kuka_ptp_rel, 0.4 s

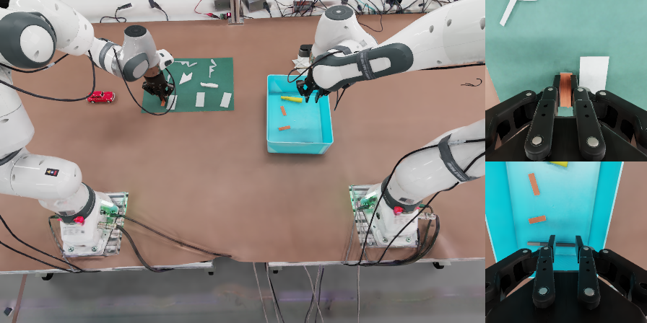R joints 29 -13 8 -149 2 137 37, 338 -274 183, 0 0 -100, -2 -100 0, 29. L joints -9 26 -13 -129 13 154 -26, 495 314 23, 1 0 -100, -11 -99 0, 13. Camera -305 -22 1028, 43 0 -90, -3 -100 -2

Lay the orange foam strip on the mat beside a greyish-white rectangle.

R: PTP_REL {A1 -0.37, A2 -1.37, A3 -0.66, A4 -1.39, A5 -0.06, A6 0.08, A7 -1.10}
R: GRIP(28.7)
L: PTP_REL {A1 0.42, A2 -0.02, A3 -0.36, A4 0.00, A5 -0.45, A6 -0.09, A7 0.55}
L: GRIP(26.1)
